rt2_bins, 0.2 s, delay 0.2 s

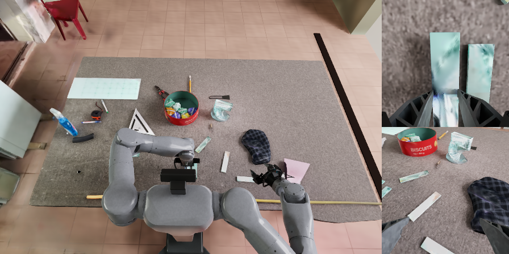R 249 -389 207, 73 33 -59, 40 -92 -2, 82. L 313 -20 27, 0 0 -100, 0 -100 0, 26. Camera -151 -35 1303, 50 0 -86, 1 -100 1

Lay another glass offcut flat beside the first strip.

0 128 128 128 128 128 128 2 127 128 124 128 128 128 208
